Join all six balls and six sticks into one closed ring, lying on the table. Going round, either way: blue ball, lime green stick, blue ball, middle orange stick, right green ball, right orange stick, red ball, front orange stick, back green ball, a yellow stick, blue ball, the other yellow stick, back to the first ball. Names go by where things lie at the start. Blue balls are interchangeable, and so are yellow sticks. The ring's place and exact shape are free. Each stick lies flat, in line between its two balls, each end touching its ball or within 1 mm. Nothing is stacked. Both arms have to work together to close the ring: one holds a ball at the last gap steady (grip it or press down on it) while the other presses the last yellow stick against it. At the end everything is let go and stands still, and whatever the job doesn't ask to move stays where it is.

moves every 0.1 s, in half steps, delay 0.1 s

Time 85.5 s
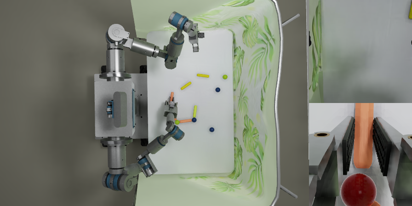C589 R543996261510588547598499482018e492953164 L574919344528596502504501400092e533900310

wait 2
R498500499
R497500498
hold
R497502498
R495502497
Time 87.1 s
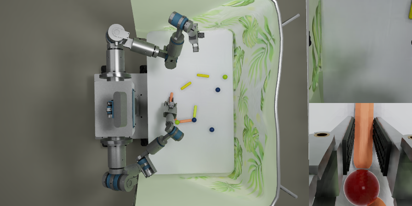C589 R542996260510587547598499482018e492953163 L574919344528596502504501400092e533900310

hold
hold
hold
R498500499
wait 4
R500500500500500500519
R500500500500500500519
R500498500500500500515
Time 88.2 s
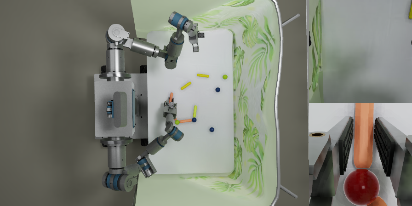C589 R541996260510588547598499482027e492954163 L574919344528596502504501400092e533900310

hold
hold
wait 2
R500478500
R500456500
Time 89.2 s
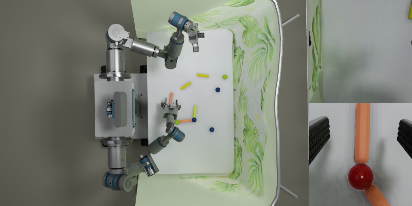C589 R542984259510588547598498482074e496951166 L574919344528596502504501400092e533900310

hold
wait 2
R531502490500508500500e507496500
R607502458496526499500e525486503
R691500411491546499500e549472507
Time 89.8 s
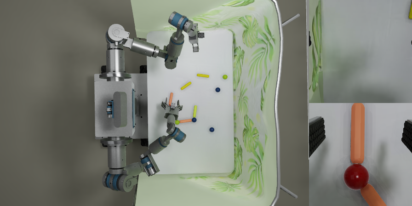C589 R551985256513588545597499474074e500949167 L574919344528596502504501400092e533900310

R739496366490562500500e566460507
R739494335489568502500e573450507
R704492325491564506500e573444507
R653494343493552510500e565444504
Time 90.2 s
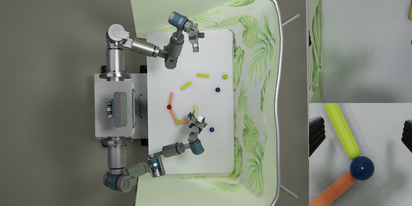C589 R598984224528592528574498433074e512940168 L574919344528596502504501400092e533900310

R600498380495538511500e553452505
R553498430498522506500e532470503
R520500475501508503500e512488501
R503500495
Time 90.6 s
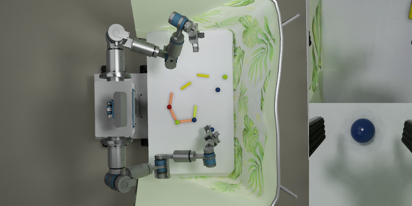C589 R612985206528594521560500420074e520933168 L574919344528596502504501400092e533900310

hold
hold
hold
L505500503502502501500e500500500
L520504509506506502500e501502503
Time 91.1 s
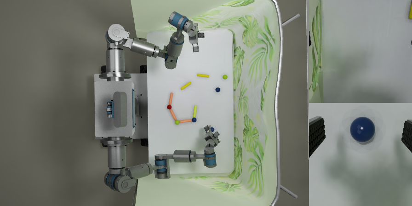C589 R612985206527594521560500420074e520933168 L574919344528596503504502400092e533900310

L542512517512512501500e501508506
L564518523518518503500e500510507
L584526519519522504500e500510510
L602536510519526501500e501512513
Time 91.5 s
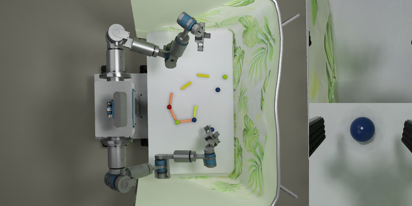C589 R612985206527594521560500420074e520933168 L587922348527596510491513401092e533901312

L615550495517532500500e500514514
L625566475512534501500e500514517
L625584453507534500500e500514517
L617600433501534498500e499518516
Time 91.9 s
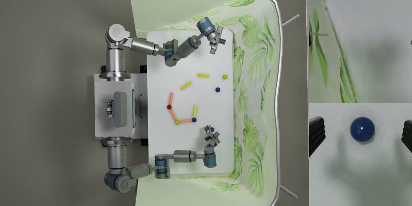C589 R612985206527594521560500420074e520933168 L613936343530595512468522408092e533904315

L602612413496532499500e497518518
L585620398487528501500e499514519
L564622391483524500500e500514517
L543618393482518502500e499514516
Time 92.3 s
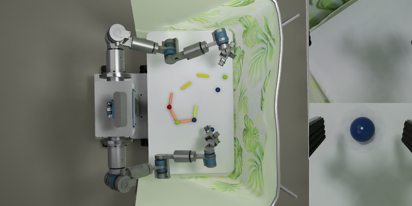C589 R612985206527594521560500420074e520933168 L632960322532595498449516415092e533907318

L525612398481514504500e500510514
L511596410481508504500e498510513
L501578425482504505500e499508512
L498556447488502504500e500504507
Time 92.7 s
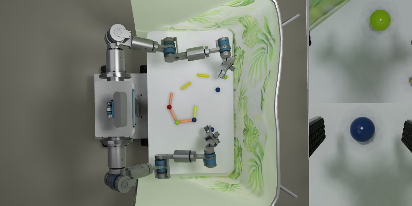C589 R612985206527594521560500420074e520933168 L635981303529594483443503418092e532910321

L499532470492502502500e499502504
L499512487e501500503
hold
hold
